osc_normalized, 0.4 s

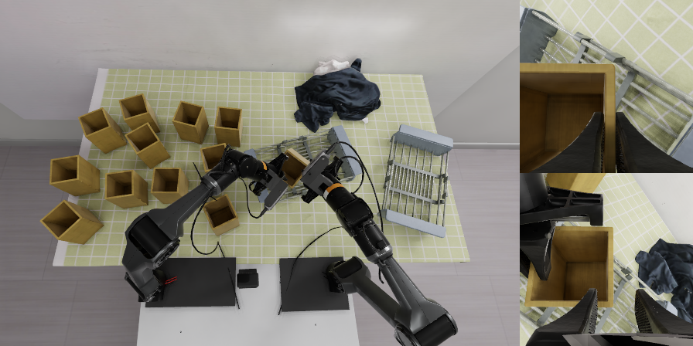R 286 -184 246, 74 24 -62, 62 -59 52, 31. L 280 -115 167, 7 -60 -80, -63 60 -50, 6. Camera 3 0 982, 35 -5 -94, -4 -100 4

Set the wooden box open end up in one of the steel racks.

[0.000, 0.000, 0.000, -0.009, 0.014, -0.004, 0.40, 0.005, -0.003, -0.002, 0.000, 0.000, 0.000, 1.00]
